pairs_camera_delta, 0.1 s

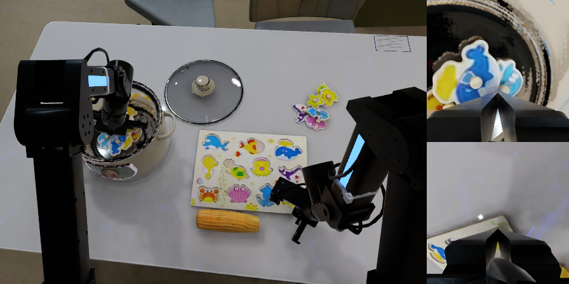R 219 161 835, -5 18 98, -53 83 -18, 0. L -274 -22 910, -32 42 85, -95 -18 -27, 0. Camera 850, -6 -46 -89

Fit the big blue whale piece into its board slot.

R: position x=-2 y=-5 z=+4 rotation rx=+1.0 ry=-0.1 rz=-0.1 | L: position x=-1 y=-7 z=-13 rotation rx=-0.7 ry=+1.0 rz=+1.1 grip=+13
